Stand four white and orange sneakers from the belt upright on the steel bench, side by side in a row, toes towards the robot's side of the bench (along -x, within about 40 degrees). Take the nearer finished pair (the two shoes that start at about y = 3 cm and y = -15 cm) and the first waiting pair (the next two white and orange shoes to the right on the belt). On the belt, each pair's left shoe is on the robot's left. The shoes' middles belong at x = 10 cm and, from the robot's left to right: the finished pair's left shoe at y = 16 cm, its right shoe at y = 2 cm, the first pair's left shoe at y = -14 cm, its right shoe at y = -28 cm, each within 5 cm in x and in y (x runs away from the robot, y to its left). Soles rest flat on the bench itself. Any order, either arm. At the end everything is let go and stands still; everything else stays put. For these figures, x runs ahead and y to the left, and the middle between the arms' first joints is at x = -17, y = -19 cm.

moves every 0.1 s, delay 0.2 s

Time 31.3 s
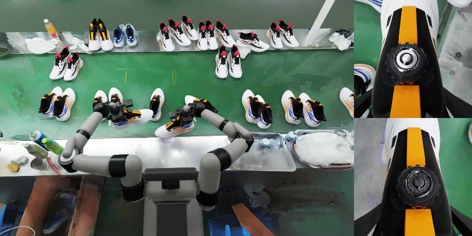C561 R506801409468594488466501594061e579730348 L423786410533594511532499405062e394712320

R490494489500486500490 L497505480500520500490
R489494489501485500490 L496506480499520500490
R489495489501485500490 L494507481499519501490
R489495489500486500490 L491506483500518501490
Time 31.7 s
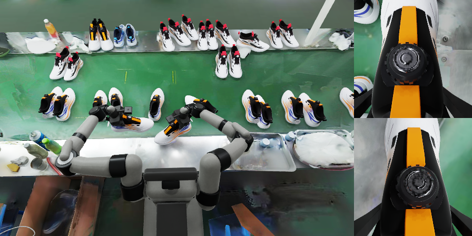C561 R503801403471594481447500585061e578730348 L423787403535594500502500400062e393711317

R489495489500486500490 L492506484500518500490
R491496489501485500490 L491506485500518500490
R491496490501485500490 L492506485500518500490
R490496490500486500490 L491507485500518500490
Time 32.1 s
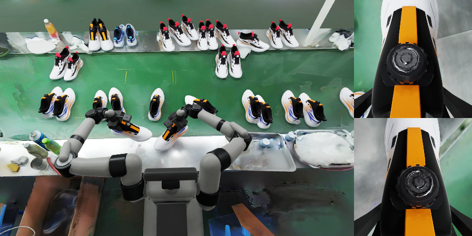C561 R499801397475594476431500572061e576731349 L422790395534594490474499403062e392711315

R490495490500486500490 L491507485500519500490
R489496489500485500490e490491508 L491508486500519500490
R490496489500485500490e489489508 L492508486500519500490
R488494490500485501490 L493508487499519499490
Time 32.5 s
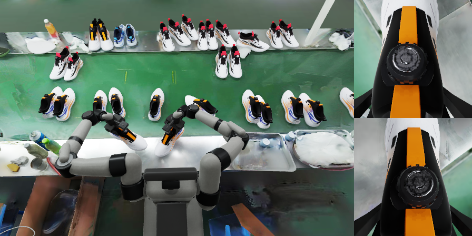C561 R495801392480593470417500556061e574731351 L419792388530594481449499414062e392714316

R487492490500485501490 L492509487499519499490
R488495488500485500490 L492509488500519499490
R489497489500485500490e486491508 L493509487500519499490
R490498489500485500490e484488509 L492509488499519500490e505505510
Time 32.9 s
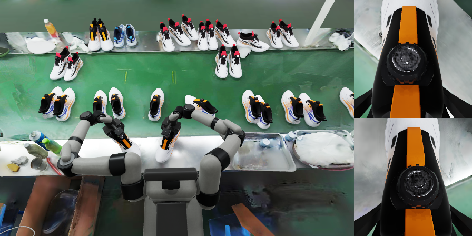C561 R491801386486593466407499537061e570730353 L416796382524593473426499432062e392717318

R488494491500486501490 L491510488499519500490e507503512
R484492491500486501490 L491509489500520500490
R485496487500485500490 L491507491501519499490
R486499487500488500490e483489507 L490511490500514500490
